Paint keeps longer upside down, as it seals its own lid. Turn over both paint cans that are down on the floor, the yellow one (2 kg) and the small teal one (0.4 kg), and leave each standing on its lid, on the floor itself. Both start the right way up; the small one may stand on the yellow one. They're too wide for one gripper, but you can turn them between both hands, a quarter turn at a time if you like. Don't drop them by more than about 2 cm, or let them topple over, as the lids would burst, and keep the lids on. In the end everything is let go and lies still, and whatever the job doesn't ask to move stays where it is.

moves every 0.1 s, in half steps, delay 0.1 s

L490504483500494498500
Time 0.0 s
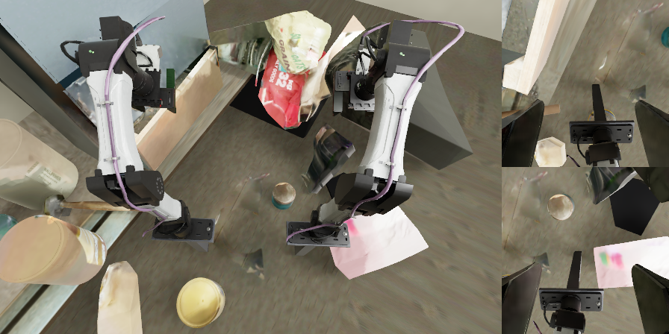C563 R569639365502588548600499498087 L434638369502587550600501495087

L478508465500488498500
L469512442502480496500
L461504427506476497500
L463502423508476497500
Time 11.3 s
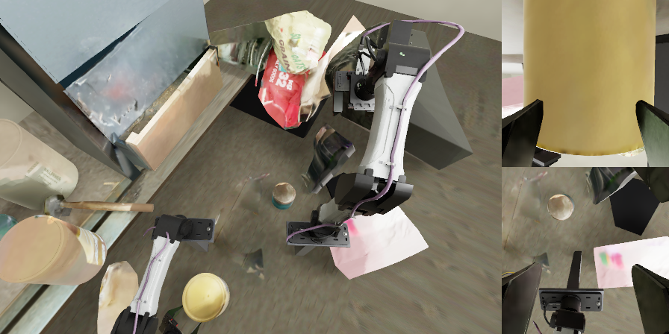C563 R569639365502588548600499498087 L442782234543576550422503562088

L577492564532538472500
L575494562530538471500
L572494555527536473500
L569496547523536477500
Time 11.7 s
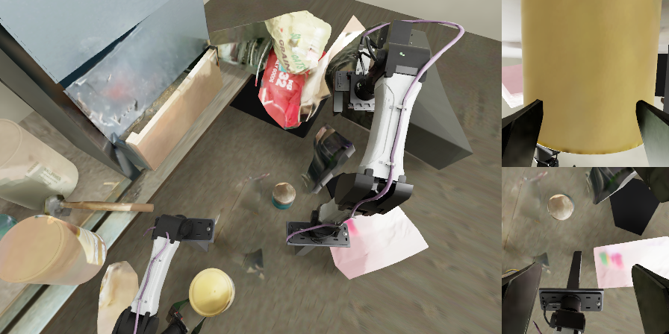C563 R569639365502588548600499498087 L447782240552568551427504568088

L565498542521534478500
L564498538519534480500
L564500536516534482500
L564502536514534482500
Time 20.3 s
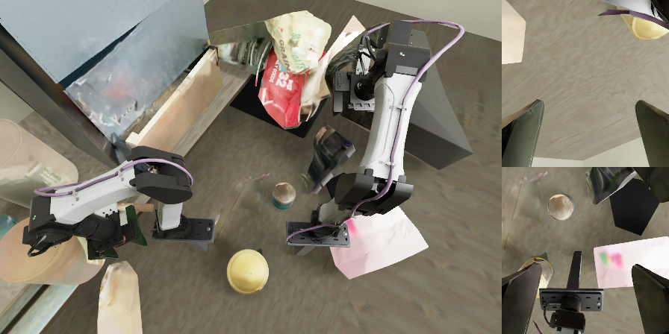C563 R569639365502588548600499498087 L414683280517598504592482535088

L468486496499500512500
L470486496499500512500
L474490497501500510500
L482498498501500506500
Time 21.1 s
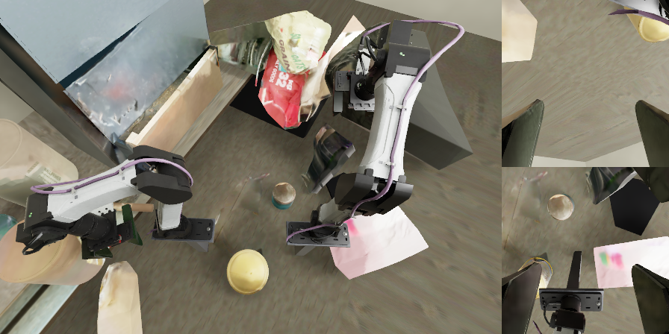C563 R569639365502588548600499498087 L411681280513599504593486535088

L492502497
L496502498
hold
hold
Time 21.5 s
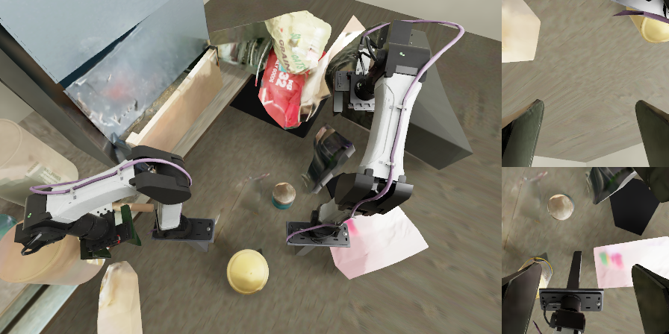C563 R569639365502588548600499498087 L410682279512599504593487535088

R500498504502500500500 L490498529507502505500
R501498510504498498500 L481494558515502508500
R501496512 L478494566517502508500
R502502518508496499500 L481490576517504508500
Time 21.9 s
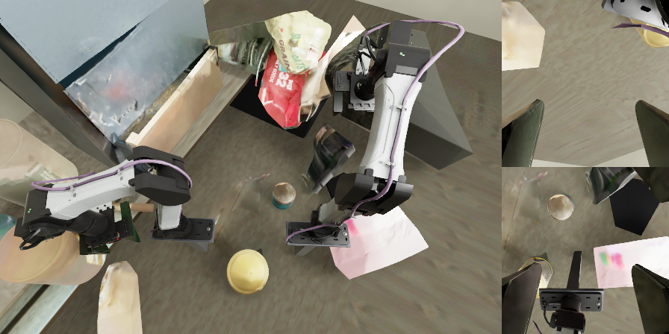C563 R569639365502588548600499498087 L408682284510599507594488531088

R501508526510494499500 L486488583517508508500
R500514532512492499500 L485484593517512508500
R497508526510492499500 L492486569513506508500
R495510526512490499500 L504484569513506506500
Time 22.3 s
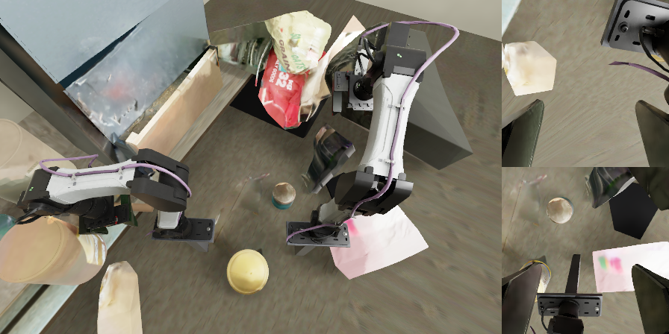C563 R570642367502587549600498499087 L404680296508599514597489521088

R493518527514488500500 L513484574514510504500
R490530529514486500500 L517480589515518506500
R491516525514488500500 L514484566514512504500
R488516529516486500500 L527484562514510502500
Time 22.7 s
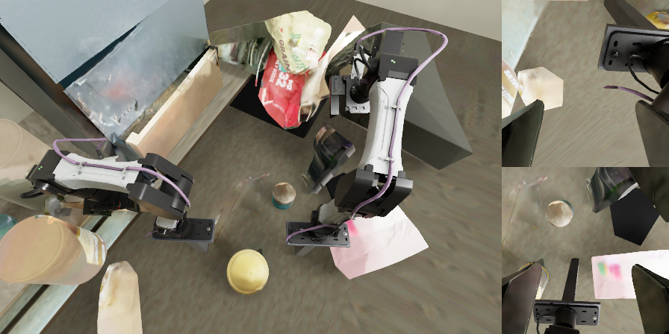C563 R570647370500587550600499502087 L405679308508598518599490509088

R486524529516484500500 L536484565514514500500
R482540528514480502500 L549482578516520500500
R485526524512484501500 L539484557512512499500
R482530528514482500500 L544486552514510498500
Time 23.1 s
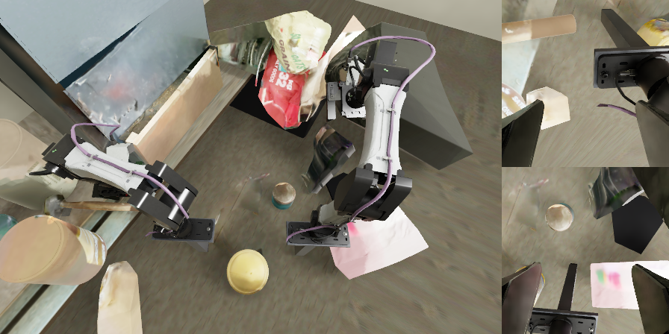C563 R569654372497586551600499507087 L410677318511597523599490496088

R480538528516482500500 L552488553515514496500
R477556527514480502500 L565488564517522496500
R477564527514478502500 L570492567521524496500
R476564531516476500500 L566500567521524494500
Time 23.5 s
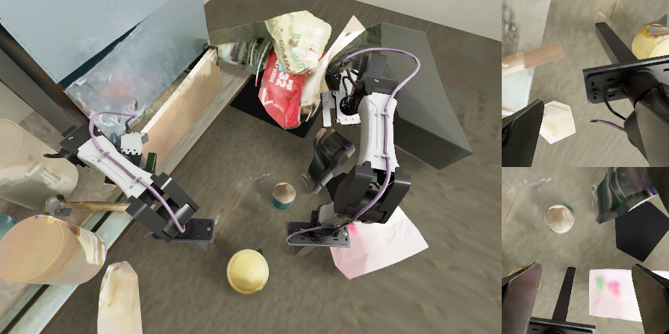C563 R568664373493586551599500513087 L417675327515595527598489482088

R476560531518476500500 L561506562521520492500
R474558531518476500500 L559518562519520490500
R476558531520478500500 L559526562519522490500
R474560529518478500500 L557528563519522490500
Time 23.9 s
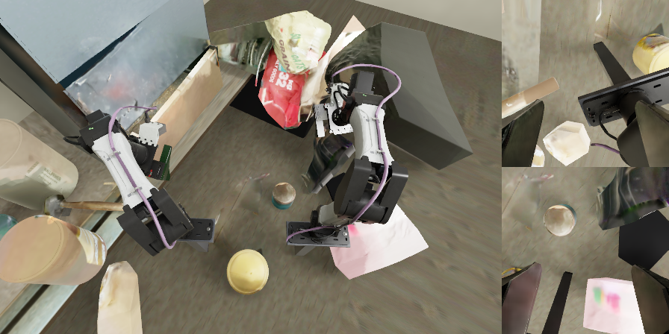C563 R566678375488586550598501521087 L427675336522592532593490465088

R475564525518478502500 L554530567522524489500
R475566525518476502500 L554534569522524489500
R475574525516476502500 L556538569520524488500
R475578523514476502500 L558544570518526486500
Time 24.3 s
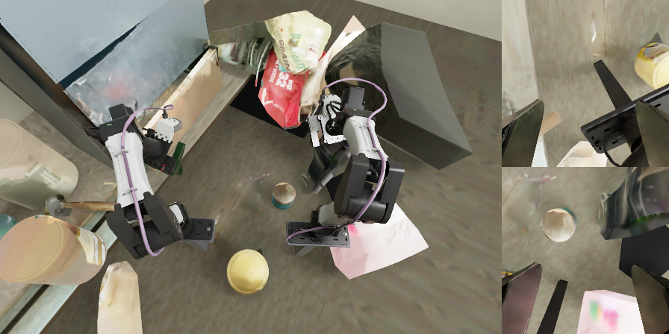C563 R563691375484584552596501529087 L435679345531588535586489450088

R475580519512478501500 L560548570518526484500
R476580517512478501500 L560552570518528484500
R480550518512482501500 L544538552514518488500
R480546518514482502500 L546538550514518488500
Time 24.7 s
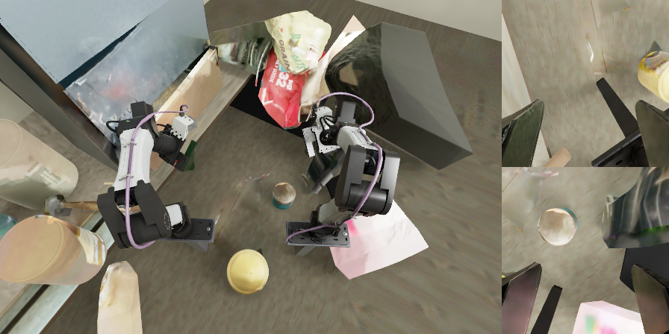C563 R561705374479583551593501536087 L444686354542585533576488437088

R478548515514482502500 L550542550516520488500
R475566507510480503500 L564556550514526486500
R477556503506484503500 L551548541510522487500
R479552504508484503495 L551546543512522485495
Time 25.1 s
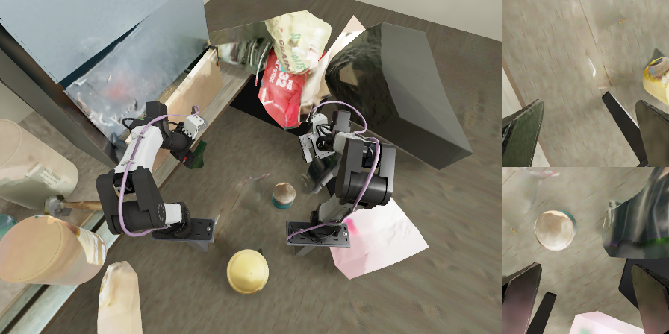C563 R560714374476582551591500541087 L451693360549581531568487427088

R479550506512482501495 L555550545514522486495
R476560501512480503500 L565560542514528484500
R478552499508482503500 L556552533512524485500
R478548501510482503500 L556552533514524486500
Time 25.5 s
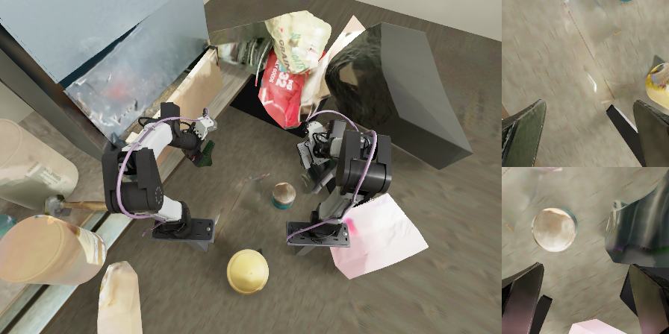C563 R559723373473582551589500546082 L458700366557578527559485420083

R477546503512482501500 L558554533516526486500
R476556495512482501500 L567564532514530484500
R477546493508484503500 L556556523512524485500
R478542495510484503500 L556554523512524485500
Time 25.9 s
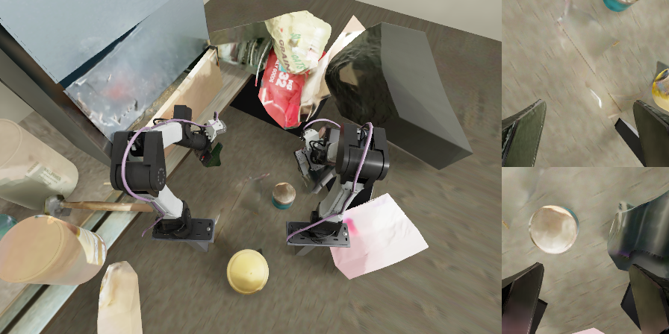C563 R558732371471582550586500551082 L466709371564574522548484414083

R480540500512482503500 L558556521514526484500
R479552491510482503500 L566566520512528483500
R479544489508484503500 L555554515512524485500
R481540490508484503500 L556550519514522484500
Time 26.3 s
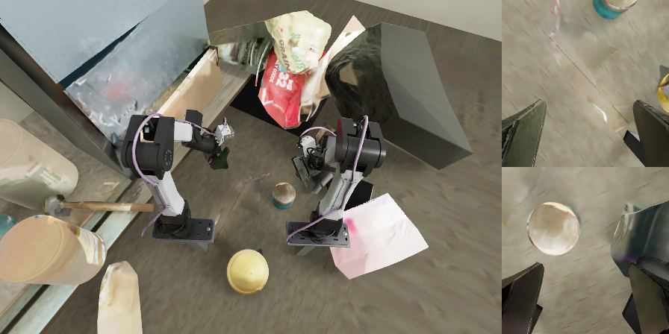C563 R556739369468581549584499555082 L474720373569570515537482409083

R481538492510484501500 L558550521516524482500
R480548485510482503500 L566560522514526482500
R482542484508484503500 L556546521514522484500
R482538484508484503500 L558544523516522482500
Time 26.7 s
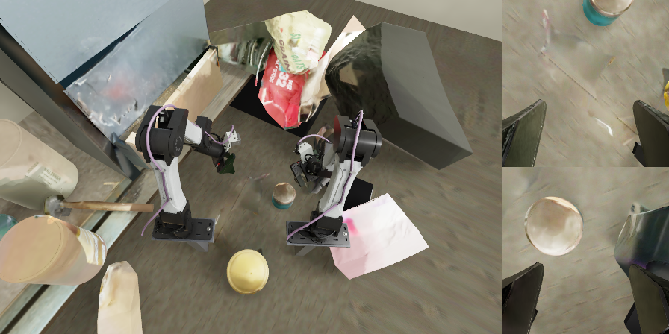C563 R555747366466581548581499559082 L481730373574567508527481406083

R485536490510484503500 L558546521517522480500
R484544484508484503500 L564560518513526479500
R484538480506486503500 L555550509510522483500
R486536480506486503500 L556548507512522481500
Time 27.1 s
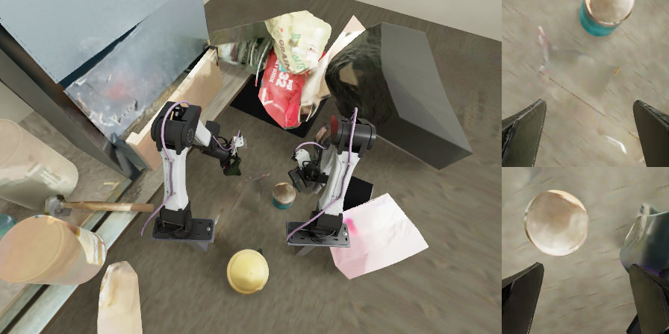C563 R554754364463580547577498564082 L488740375578562502517482403083

R488536484508486503500 L556550505512522481500
R486544480505484505500 L560564503513522479500
R488536482505488505500 L551554498510520483500
R491534489507488505500 L551552494510520483500
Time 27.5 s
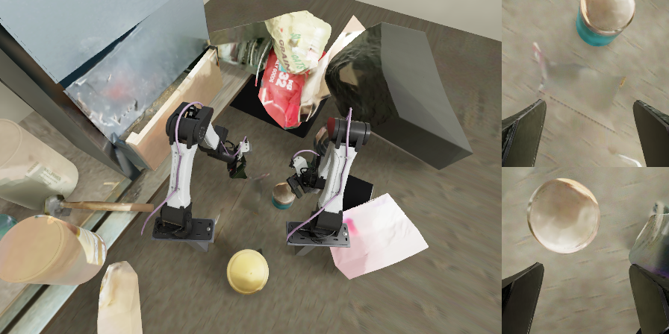C563 R553761359461581544574498568082 L495750376581558496507484402083

R495536495510488503500 L553554496510520481500
R493544491507488505500 L559564495511522479500
R493536489507488505500 L548556488506518483500
R493536489507488505500 L546556483506518483500
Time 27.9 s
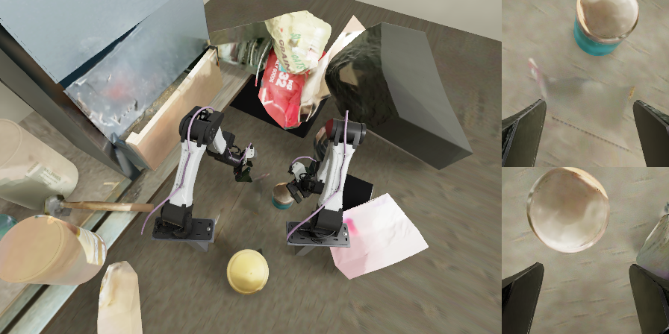C563 R553768357459580543571498571082 L502761376584554491498487401083

R495538491507488505500 L548556486508520481500
R494546487507488505500 L554566484509520479500
R492538485505490507500 L545556479506518483500
R492538485505490507500 L544556473506518483500
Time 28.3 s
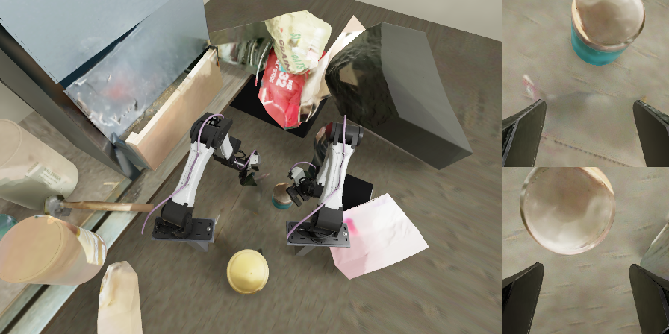C563 R553775356457579543568497573082 L508771376586549486490489401083

R491540489505490507500 L545558475506518483500
R492550487505490507500 L551568476508520481500
R490542483503490506500 L540556471504518482500
R490536485503492506500 L536554466504516484500
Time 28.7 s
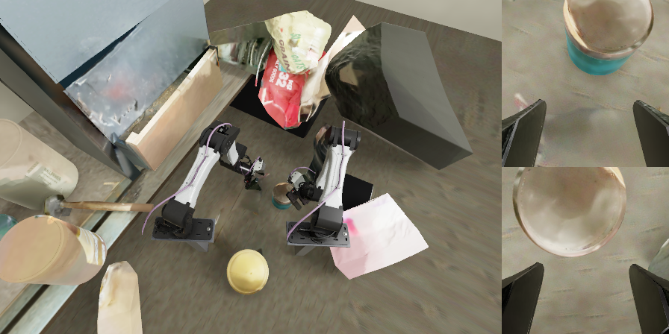C563 R553783354456579543566496575082 L515782374587545481482493402083

R491530489503494508500 L532548468504516484500
R491530491503494508500 L534548472506514487500
R490528485501496508500 L528544469503514488500
R488524482499496508500 L522536468501512488500
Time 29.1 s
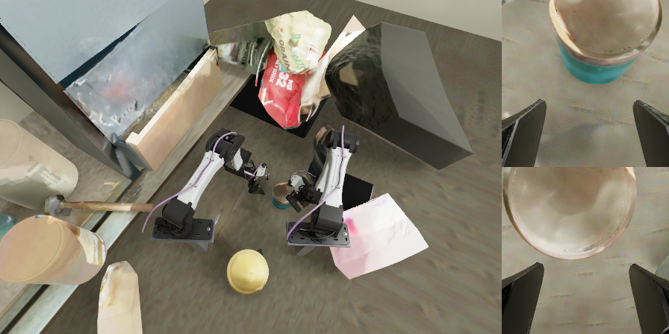C563 R554788354455578543564495576082 L520790372588542477476496403083

R488518482499496508500 L517528474501510490500
R490516485499496508500 L511524475499508492500
R490514485499498508500 L509520473499508494500
R488514480497498508500 L507520473499508494500
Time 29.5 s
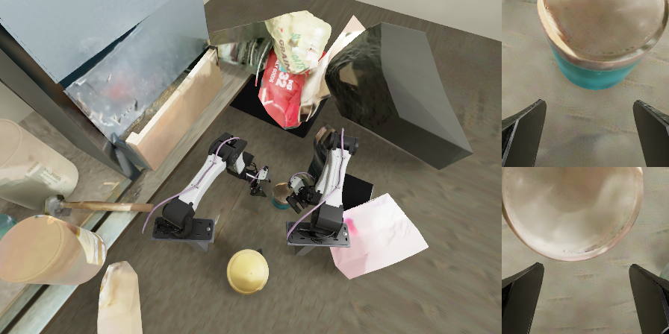C563 R554791354454578544564495577082 L522795371588541475474498404083

R487514478495500507500 L506522468499508494500
R486514480495500507500 L504524468497506496500
R488516482495500507500 L504524466497506496500
R488512482495500507500 L504518470497506496500
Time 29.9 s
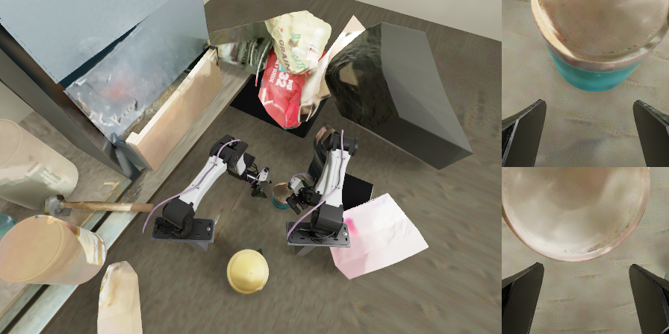C563 R554793353454578543564495577082 L523797370588541474472498404083

R488508482495500507500 L503510476498506496500
R488504480495500507500 L503506478498504496500
R488504480495500507500 L501504478497504496500
R488504480495500507500 L501504478497504496500
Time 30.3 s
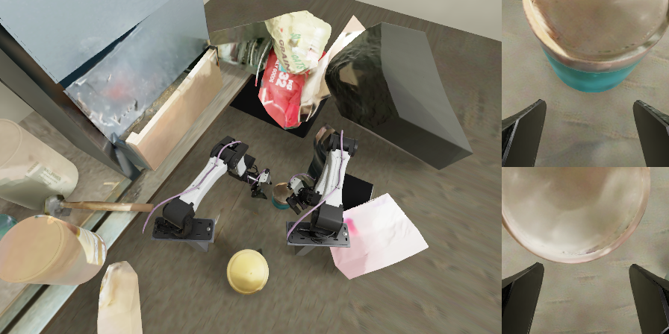C563 R554793353454578543564495577082 L523798370587541473472498404083

R488504482495500507500 L501506478497504496500
R490502487497500506500 L498506480497504496500
R493500491 L498506484
R497500496 L499502492
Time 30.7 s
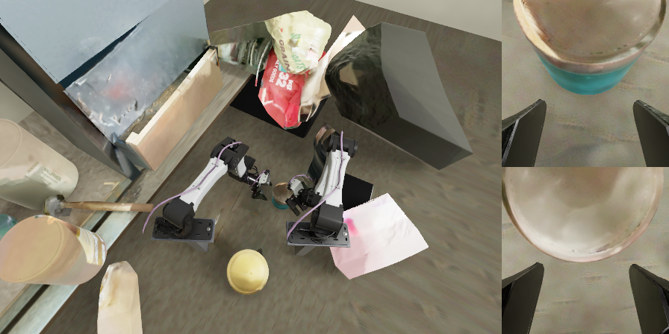C563 R553794351452577542564498577082 L523799368588539472471497404083

hold
hold
hold
hold
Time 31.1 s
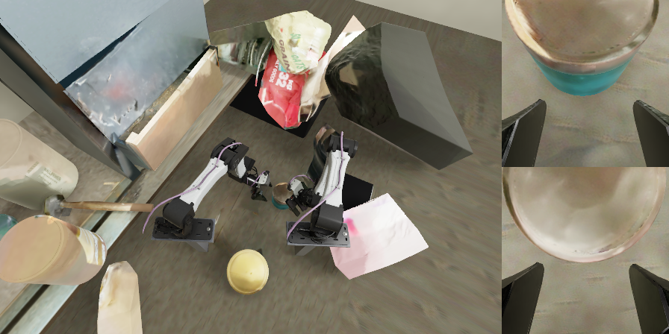C563 R553794351452577542564498577082 L523799367588538471470497405083

R488500517509502511500 L512500503500498502500
R480502532518504518500 L520502504
R482502536518504518500 L520502504
R481504538520504519500 L526504505
R483506540522504517500 L526504503500496504500
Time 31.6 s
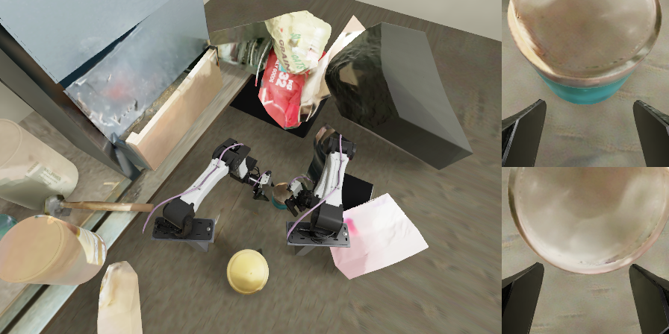C563 R550795352447571545565500576082 L526798367588537470469498405083

R487508537520504515500 L524506503499496506500
R487504527515502512500 L520506498500496504500
R491498527511500507500 L516508500500496504500
R491498527511500507500 L512508501500496504500
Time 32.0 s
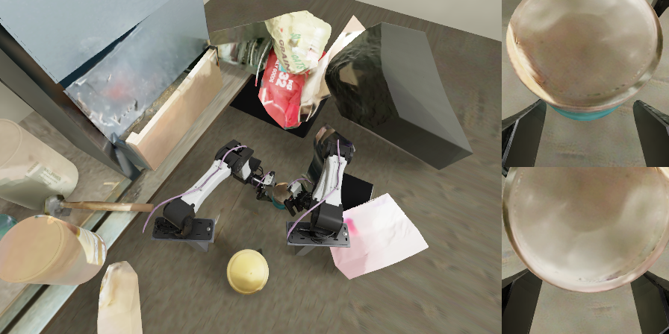C563 R548798354443565550566500575082 L531798365588536469467498406083

R491498523509498505500 L510508499500496504500
R491498521510498503500 L509508491498498504500
R492496519508496501500 L510506485498502504500
R492496519508494501500 L512506481
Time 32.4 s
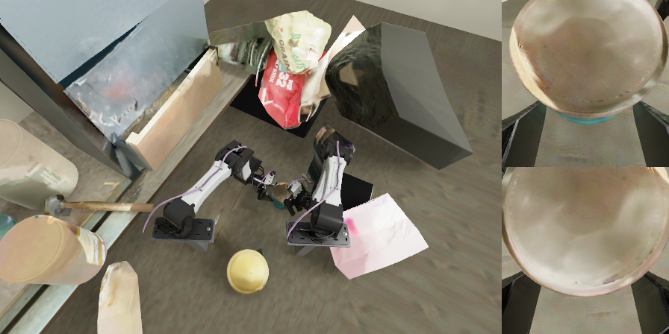C563 R547799355442564551567501575083 L531798366588536469468499405083

R492496519508494501500 L512506481
R492496519508494501500 L512506481
R492496519508494501500 L512506481
R492496519508494501500 L510506481
R492496519508494501500 L510506481
R492496517508494501500 L510506481
R490494515506496503500 L510506483
R490494515506496503500 L510506483
R490494515506494503500 L510506483
R492494515506494503500 L510506483
R490494515506494503500 L510506483
R490494515506494503500 L510506483
R490494515506496503500 L510506483
R490494515506496503500 L510506483
R492494515506494503500 L510506483
R492494515506494501500 L510506483
R481484522513490508500 L518496470494510497500
R470472529518486514500 L523486457493516491500
R463456538522486521500 L521470460488518486500
R458440545527484527500 L520452464484518482500
R444416546525484541500 L504434466472518480500
R429394550523484555500 L488414466458516479500
R418382542516486566500 L472400464444512479500
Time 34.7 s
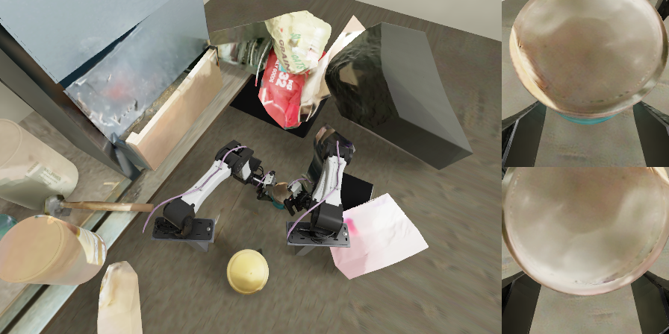C563 R546798355440562551567503574083 L530798366588535469468496405083

R417378534509486572500 L466390466438508482500
R426384531502488569500 L472388468435504484500
R432392526496490566500 L475390473435500486500
R439404519488490563500 L477396471433498490500
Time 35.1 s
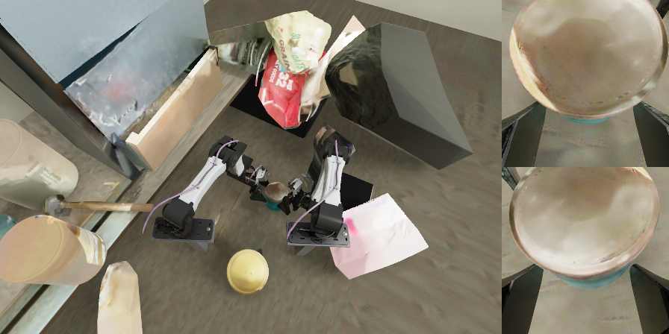C563 R537790354427548549565525572084 L521793363590528466473474407084

R443414507483492560500 L478402469431496492500
R449424502477494558500 L482406470430494494500
R452430500473494555500 L483406474430492495500
R456436497469494553500 L487410478432492498500
